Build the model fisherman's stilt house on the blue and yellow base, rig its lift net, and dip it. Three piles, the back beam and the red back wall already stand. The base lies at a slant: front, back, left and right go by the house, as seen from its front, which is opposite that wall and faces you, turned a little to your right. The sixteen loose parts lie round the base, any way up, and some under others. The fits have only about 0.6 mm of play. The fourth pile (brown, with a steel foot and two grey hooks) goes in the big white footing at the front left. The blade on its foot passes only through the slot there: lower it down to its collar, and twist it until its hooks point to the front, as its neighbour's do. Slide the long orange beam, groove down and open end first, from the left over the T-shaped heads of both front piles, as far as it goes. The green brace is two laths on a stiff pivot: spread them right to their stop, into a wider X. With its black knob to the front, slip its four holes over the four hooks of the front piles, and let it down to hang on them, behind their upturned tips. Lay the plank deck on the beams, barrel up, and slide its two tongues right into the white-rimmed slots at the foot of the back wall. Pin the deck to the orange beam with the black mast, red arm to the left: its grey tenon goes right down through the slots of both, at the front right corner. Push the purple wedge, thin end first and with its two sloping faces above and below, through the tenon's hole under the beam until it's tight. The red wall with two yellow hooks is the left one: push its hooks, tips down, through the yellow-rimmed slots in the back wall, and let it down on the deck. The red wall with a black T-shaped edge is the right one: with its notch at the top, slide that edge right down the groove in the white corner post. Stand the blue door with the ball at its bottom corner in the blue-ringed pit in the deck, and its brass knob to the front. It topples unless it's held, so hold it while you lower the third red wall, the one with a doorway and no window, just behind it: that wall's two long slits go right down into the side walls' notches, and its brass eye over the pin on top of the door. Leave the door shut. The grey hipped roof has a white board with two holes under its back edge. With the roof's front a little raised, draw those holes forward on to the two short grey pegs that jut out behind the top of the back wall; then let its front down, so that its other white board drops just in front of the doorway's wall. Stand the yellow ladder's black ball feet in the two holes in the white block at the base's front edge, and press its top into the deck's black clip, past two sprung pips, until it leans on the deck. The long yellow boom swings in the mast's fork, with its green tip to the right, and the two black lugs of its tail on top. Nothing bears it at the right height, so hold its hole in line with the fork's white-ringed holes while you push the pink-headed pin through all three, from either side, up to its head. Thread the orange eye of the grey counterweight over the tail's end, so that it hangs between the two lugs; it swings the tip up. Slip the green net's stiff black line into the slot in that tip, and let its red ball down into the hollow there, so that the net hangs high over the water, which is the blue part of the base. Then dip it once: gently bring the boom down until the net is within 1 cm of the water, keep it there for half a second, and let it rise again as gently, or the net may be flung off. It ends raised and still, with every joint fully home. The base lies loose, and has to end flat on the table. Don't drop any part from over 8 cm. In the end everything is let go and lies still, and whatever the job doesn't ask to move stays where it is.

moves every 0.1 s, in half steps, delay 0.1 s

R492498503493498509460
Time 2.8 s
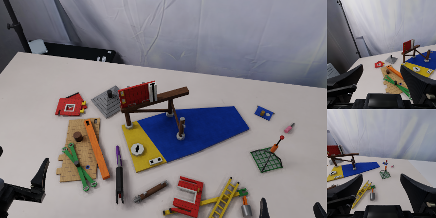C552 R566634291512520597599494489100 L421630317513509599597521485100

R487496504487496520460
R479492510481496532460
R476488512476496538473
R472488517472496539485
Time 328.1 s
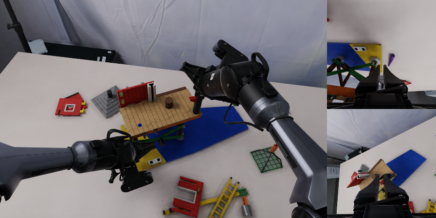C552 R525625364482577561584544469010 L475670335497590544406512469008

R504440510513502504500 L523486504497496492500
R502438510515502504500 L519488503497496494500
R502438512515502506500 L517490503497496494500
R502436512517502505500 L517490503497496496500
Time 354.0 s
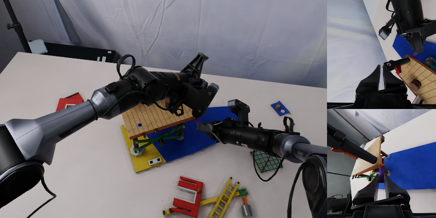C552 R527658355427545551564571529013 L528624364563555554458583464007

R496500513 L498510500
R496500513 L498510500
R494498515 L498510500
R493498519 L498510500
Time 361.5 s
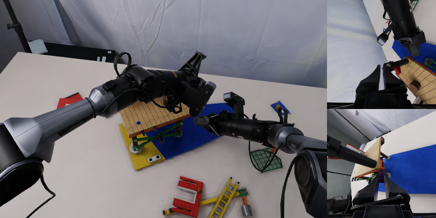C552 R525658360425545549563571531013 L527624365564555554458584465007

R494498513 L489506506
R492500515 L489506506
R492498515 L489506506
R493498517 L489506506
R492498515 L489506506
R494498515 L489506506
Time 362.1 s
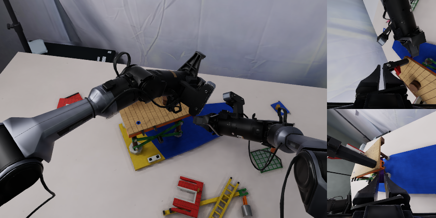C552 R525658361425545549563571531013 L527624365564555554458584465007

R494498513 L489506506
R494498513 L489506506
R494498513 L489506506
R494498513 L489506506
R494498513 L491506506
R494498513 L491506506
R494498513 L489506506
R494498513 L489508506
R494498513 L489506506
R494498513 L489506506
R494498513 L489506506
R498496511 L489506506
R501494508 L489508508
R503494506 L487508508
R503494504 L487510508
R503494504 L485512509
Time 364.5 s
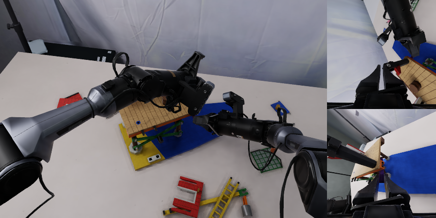C552 R525658361425545549563571531013 L527624365565554554458584465007

R494500513 L485514509
R494500513 L485512509
R494500515 L485512509
R494500513 L485512509
R494500513 L485512509
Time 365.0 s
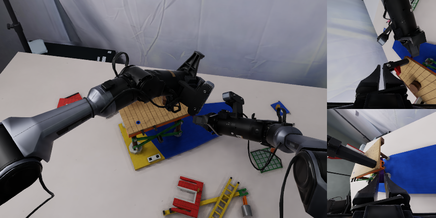C552 R525658361426545550563571531013 L527624365565554554459584466007

R494500511 L487512506
R494500511 L487514506
R494500513 L487514506
R494500513 L487512506
R494500513 L487512506
R494500511 L487514506
R494500511 L487512506
R496500511 L487512506
R496500511 L487512506
R494500511 L487512506
R494500511 L487514506
R497498507 L492510503
R500498502 L496506501498500502500
R502498502 L498506498
R500498502 L494510501
L494510501
L494510501
L494510501
L494510501
L494508501
L494510501
L494510501
L494510501
L494508501
L494510501
L494510501
L494510501
R500498500500500500514 L494510501
R498498498500500500513 L494510501
R498498498500500500509 L494510501
R497498494 L494510501
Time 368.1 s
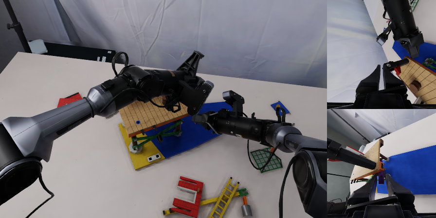C552 R525658362427544551564571530023 L527624366565554554459584466007

R513492480500494498500 L492488503
R528484471500494498500 L492470503
R535484464498494498500 L490458504
R527494467496494501500 L493460505
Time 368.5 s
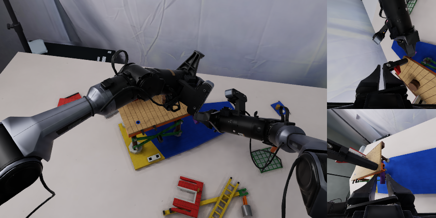C552 R526656362427544552564570531023 L526624365564556553457583465007

R536486472501500496500 L485442517504494497500
R550474473509504490500 L476420528507492495500
R541480477509502490500 L478424528509492492500
R526496484503500491500 L486426527512492490500
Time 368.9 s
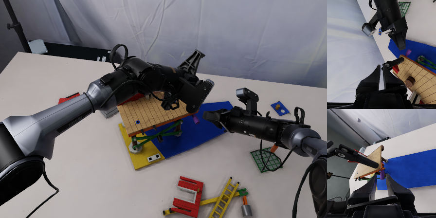C552 R532651360429543555566569531023 L525624364561562550452578461007

R508512485497496494500 L492426528514494486500
R503516483495496497500 L494426527516494485500
R501516484495496497500 L494426527516494485500
R501514484496496499500 L494426527516494485500
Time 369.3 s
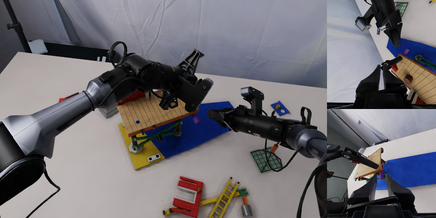C552 R535649360430543557568566533023 L524624364559565549450576459007

R502512488 L496430523516494485500
R503506491 L500440514512496486500
R499502496 L503454508510498488500
L502462502509500490500
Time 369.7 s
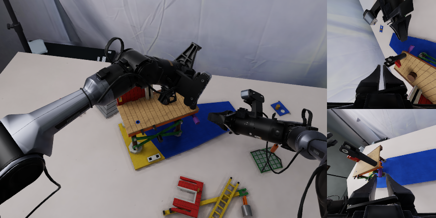C552 R536650358430545556568566532024 L523620367559561552453579461007

L502474500505500493500
L502488500
hold
hold
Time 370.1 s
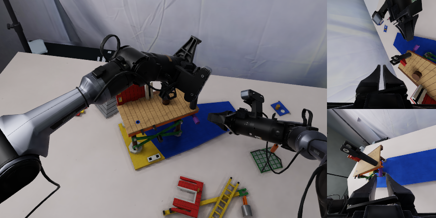C552 R535650358430544556568566533024 L523615368561557555456582463007

hold
hold
hold
hold
R515488506507506495500 L474496516501496504540
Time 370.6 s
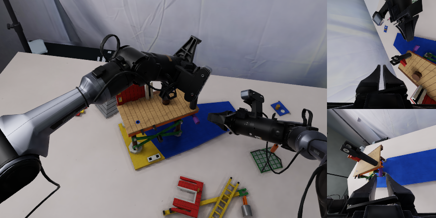C552 R535650358430544556568566533024 L523615368561557554456582463007

R532474511514512489500 L451488534501490506540
R545462515520518485500 L435482545501486508540
R552454520522522484500 L425484547501484508540
R552454520522522484500 L420490544499482508533
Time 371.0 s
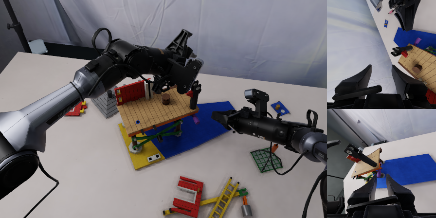C552 R539647359434544561572560534024 L516614373558558558457581461061

R552456518520522485500 L418496544497482509516
R541468514514518488500 L442500530497486509500
R540470512514518488500 L440506528495486507500
R546468511514520488500 L434510529495484507500
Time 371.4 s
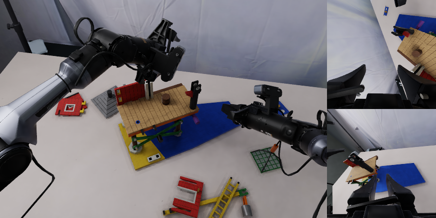C552 R546642361444543571580550533024 L505613381550560562458580457085

R553462512518522485500 L423514535493482507500
R542468509512518488500 L437514525493486507500
R544468507512520488500 L437524523491486508500
R549466504512522486500 L433530521489484508500
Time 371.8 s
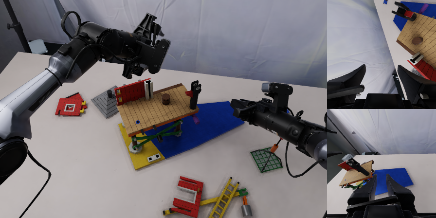C552 R552637362453541578586542530024 L494613386544562565461578452085

R558462505513524484500 L421536525487480508500
R545468505510520488500 L436532519489484508500
R547470500510520488500 L436536517487484508500
R552468497510522486500 L434544515485484507500
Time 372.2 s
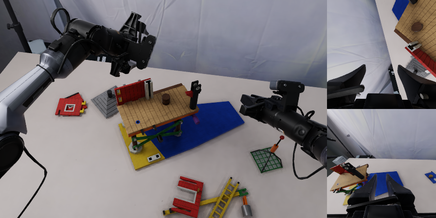C552 R558633362463539584591534525024 L485616391537565566463576446085

R562464494512526484500 L422552517483480507500
R548470496508522488500 L439546512485484507500
R549472492508522488500 L441550510483484507500
R555472489506524489500 L437558510481484507500
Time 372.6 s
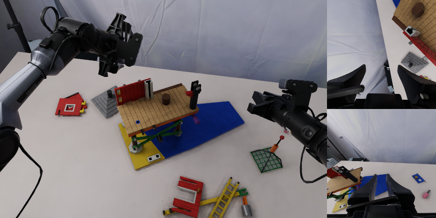C552 R565629362474537589595525517024 L474619394530569566468572439085

R564468485508528487500 L425568512479482510500
R551474488504522489500 L439562508483486509500
R550476484504522489500 L440566504481486507500
R555476477502524489500 L436568503479484508500
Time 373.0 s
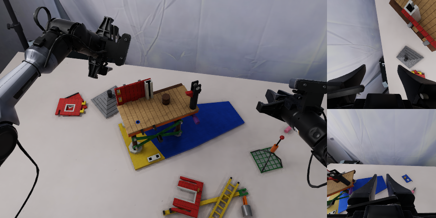C552 R574625360488536593598517506024 L463625396523574563472567432085

R562472471504528487500 L427574502477480506500
R549478478502524489500 L443564499479484506500
R550480473500524490500 L442568495479486506500
R555482466498526490500 L440572492477486508500
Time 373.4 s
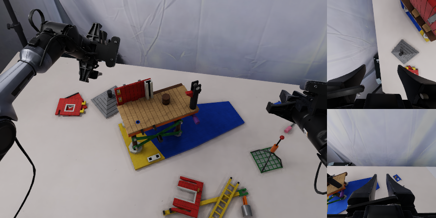C552 R581622356500535594599511496024 L455631398517578560477562425085

R562480459498530488500 L428578492475482508500
R549484467499522492500 L444566491479486506500
R546488462497522494500 L443568487479486506500
R549490453495526495500 L441572486477486506500
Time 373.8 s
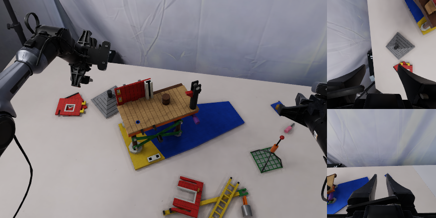C552 R589620351515535592598504483024 L444639398510584554483555418085

R555490442493530493500 L432580483473484507500
R545492456495524495500 L446568483477488506500
R540496449491522497500 L446570479477488506500
R541500441489524498500 L443574475475488506500
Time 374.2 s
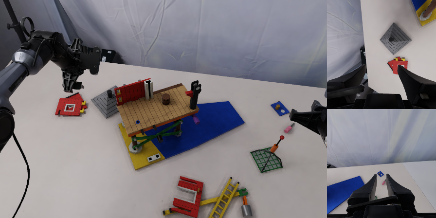C552 R597618343528537589596499471024 L435647397505588547489547412085

R545502428488528498500 L435582472473486507500
R535502443489520498500 L449570474475488506500
R528506439488520500500 L451570472475488506500
R524510427484520501500 L450572470472488505500
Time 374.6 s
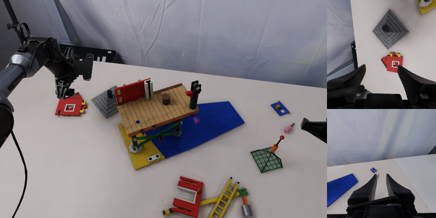C552 R602619335538541583592496461024 L428655395502592539494539408085

R526514415482522503500 L442580467470488505500
R518512438487516504500 L457564471476492504500
R506518438485512509500 L472558478476496504500
R498520429484510511500 L485558482476498504500
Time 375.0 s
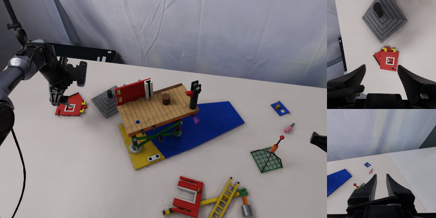C552 R606621323546549574587491452024 L420664392498596529499529404085

R494526414482510511500 L489564484474500504500
R492520439488508510500 L489550486480500503500
R478522443488502510500 L491532485486500502500
R468522440488500512500 L492516487492500503500
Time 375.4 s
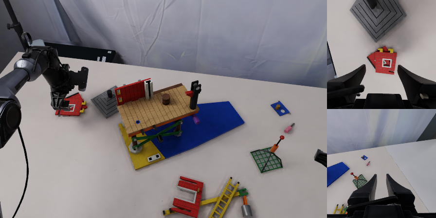C552 R605624311547557568585491449024 L419671391498598520500520402085

R460528428484498515500 L494510491494502503500
R469522448490498514500 L496512490494502503500
R458520456492492513500 L496510490494502503500
R451518462494488513500 L496510490494502503500
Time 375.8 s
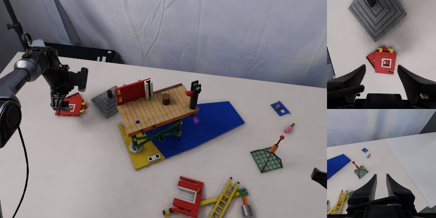C552 R600628302542564564587492450024 L418671391498598520500520402085

R445518462494488513500 L497510492
R450516468494488511500 L499508494
R464512476495492509500 L499504496
R469508483497492509500
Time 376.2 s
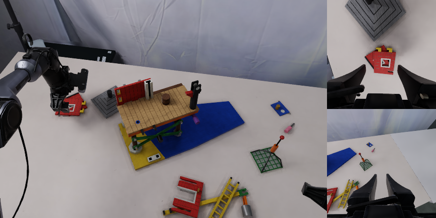C552 R592631296535568564590495457024 L418672390497598518500518402085

R471506487499492506500
R472506488501492506500
R474506490501494506500
R476504492501494506500
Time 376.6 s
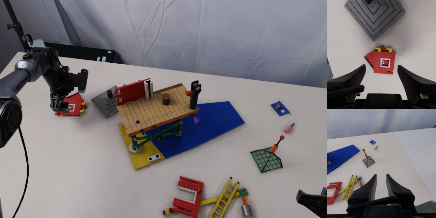C552 R589632294531569565592497460024 L418672390497598518500518402085

R478504491501494506500
R478504491501494506500
R479504493501494506500
R483502497
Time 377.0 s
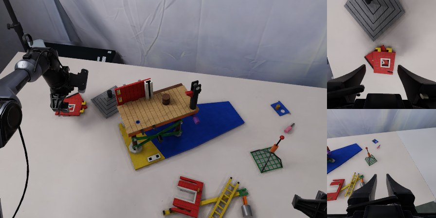C552 R586632293527569567593498464024 L418672390497598518500518402085

R489500498
R494500499
R494500499
R494500499
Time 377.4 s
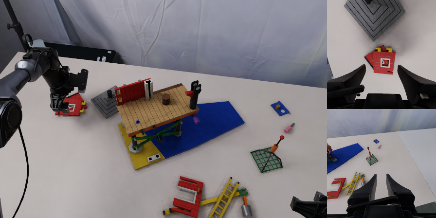C552 R585632293526569567594498465024 L418672390497598518500518402085

R494500499
R496500501
R496500501
hold
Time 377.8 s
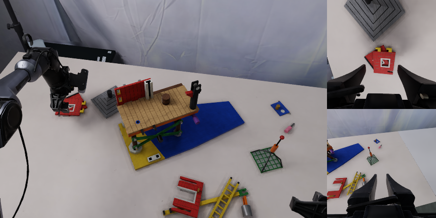C552 R584632292525569567594500465024 L418672390497598518500518402085

hold
L500514500496500501500
L500526500492500499500
L500522500492500499500
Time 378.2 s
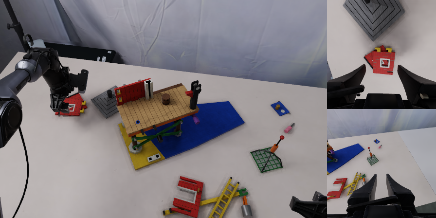C552 R584632292525569568594500465024 L418673390497598518500518402085

L500520502494500501500
L499516504494500501500
L499516506
L501512506
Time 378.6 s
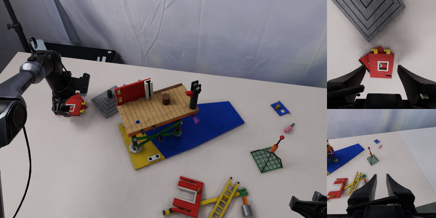C552 R584632293525569568594500465024 L418678389497599512500512401085

L501510506498500500500
L499510508496500501500
L499512508496500499500
L501514506494500499500
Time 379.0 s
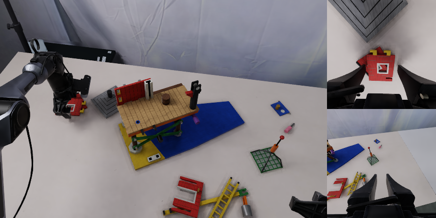C552 R584632293525569568594500465024 L418681389496600509500509400085

L501508504
L499502504
L499498504
L499496506
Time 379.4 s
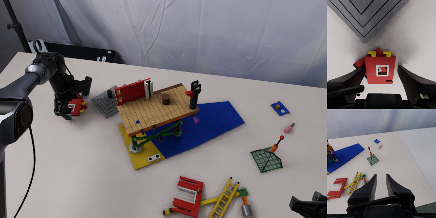C552 R584632293525569568594500465024 L418683389496600506499506400085

L499496506
L499496506
L499496504
hold
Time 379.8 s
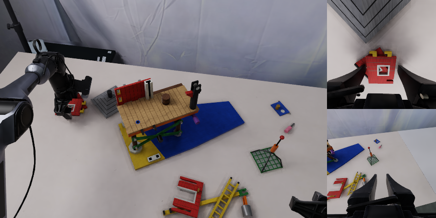C552 R584632293525569568594500465024 L418683390496600506499506400085

hold
hold
hold
L500500500500500500460
L500500500500500500460
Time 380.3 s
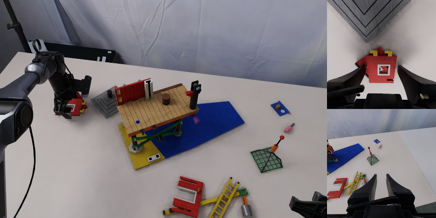C552 R584632293525569568594500465024 L417682390496600507499507400078

L500500500500500500460
L500500500500500500460
L502500500500500500460
L502500500500500500460
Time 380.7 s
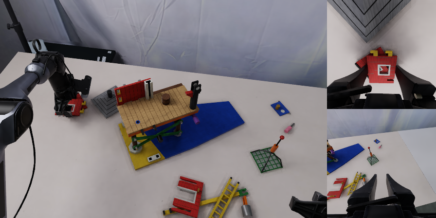C552 R584632293525569568594500465024 L417682390496600507499507400071

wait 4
L500472500510500500490
L498444502520500501490
L516430487521496494490
L533424478521492490490
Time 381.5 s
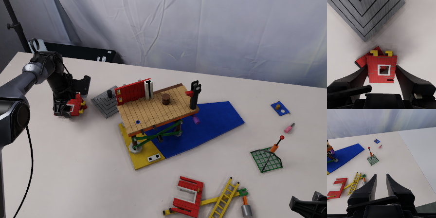C552 R584632293525569568594500465024 L417679388497600509499509400071

L533444478514492489490
L541458467508488485490
L551462455503486481490
L559458442502482477490
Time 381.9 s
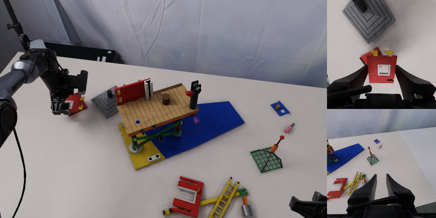C552 R584632293525569568594500465024 L421670384501599515505515401071

L546466458503486483490
L548468458503484481490
L551468451501482480490
L559466442498478476490
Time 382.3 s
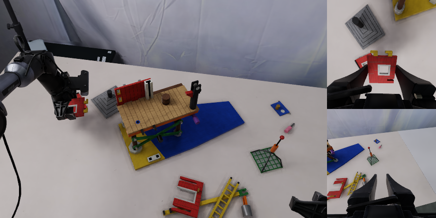C552 R584632293525569568594500465024 L428665375509599514514513402071

L546472460499484482490
L548474458499482480490
L551472451498480478490
L556472444496478476490
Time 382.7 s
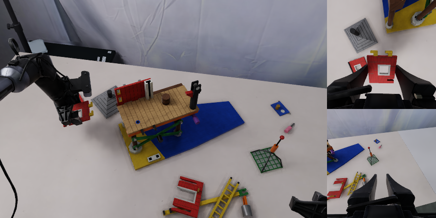C552 R584632293525569568594500465024 L435661367518598513525508403071

L562470443496476474490
L565468442493474473490
L555474454496476476490
L559472454493474473490
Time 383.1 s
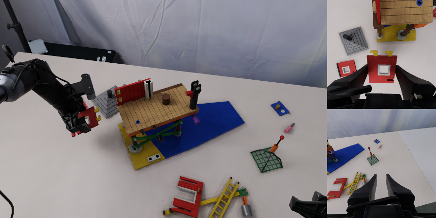C552 R584632293525569568594500465024 L444657357529595511537500407071

L563470453491472469490
L551474465494478477490
R488488524504494501500 L552472469494476475490
R474478551511486504500 L556470470491474473490
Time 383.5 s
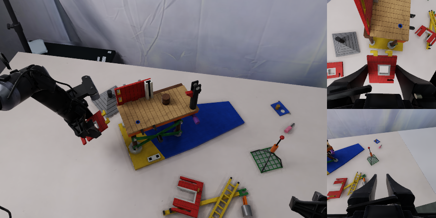C552 R584632293525569568594500465024 L451653351539592511547491412071

R480476550513488504500 L547474476492478477490
R475474557515488506500 L546474482492478479490
R462474565516486510500 L544472485492478479490
R454472575518484513500 L546470484492476477490
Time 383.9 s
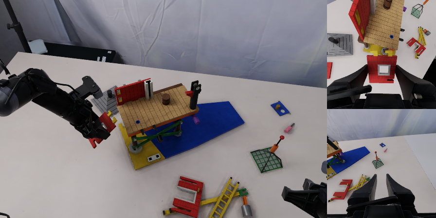C552 R579629300518566573597503474024 L459649347548587511555479419071

R448472576519484515500 L547468490490476475490
R443474572519486515500 L548466494489476473490
R441476571519486515500 L548466496489476473490
R438478569517488517500 L547464500490476475490
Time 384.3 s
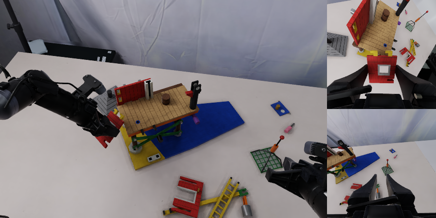C552 R569625311505560580598511485024 L466645345557581512561467428071

R436478567517488515500 L545462505490478475490
R434478564517488515500 L544462507490478475490
R433480560517490515500 L545458513489478473490
R431480558517490515500 L545454517489476473490
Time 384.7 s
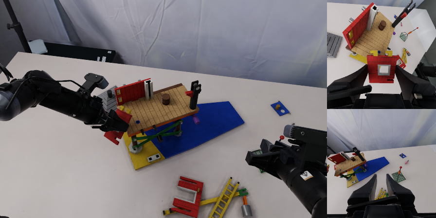C552 R558623321494553585598519495024 L472641345565574513564454438071

R428482557517490515500 L544454521489476473490
R428482555516492513500 L542456523488478476490
R425484551516492512500 L541456526488478476490
R425484549518494511500 L539458526486478474490
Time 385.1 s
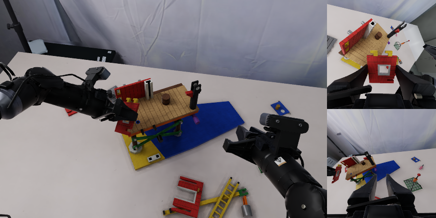C552 R545622329484546588596526504024 L479634348573566517564442449071

R424486545518494513500 L537462526486478474490
R422486541518496513500 L537462528486480474490
R421484539518494513500 L535462529486480474490
R419486536520494509500 L535462527484480474490
